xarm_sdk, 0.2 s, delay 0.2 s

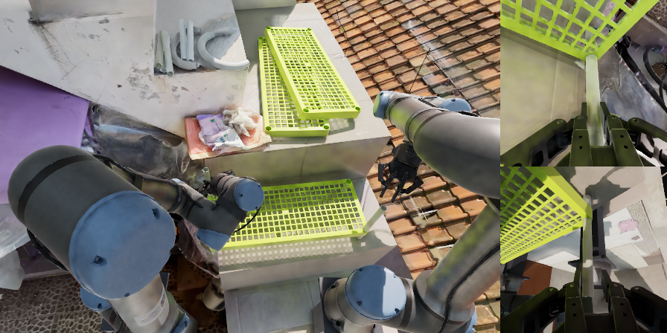R 299 -443 218, -68 39 -62, -49 -87 -2, 29. L 364 127 178, 55 47 -69, -65 76 0, 19. Camera -153 -29 1019, 57 2 -82, 3 -100 0
right.set_servo_cartesian([298.7, -443.3, 218.5, -177.9, 51.4, -27.6])
right.set_gripper_position(283)
left.set_servo_cartesian([364.4, 127.1, 178.5, -179.9, 46.1, -139.2])
left.set_gripper_position(180)

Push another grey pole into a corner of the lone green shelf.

right.set_servo_cartesian([297.6, -444.0, 218.5, -178.0, 51.5, -27.6])
right.set_gripper_position(279)
left.set_servo_cartesian([364.4, 127.1, 178.5, -179.7, 46.1, -139.0])
left.set_gripper_position(32)
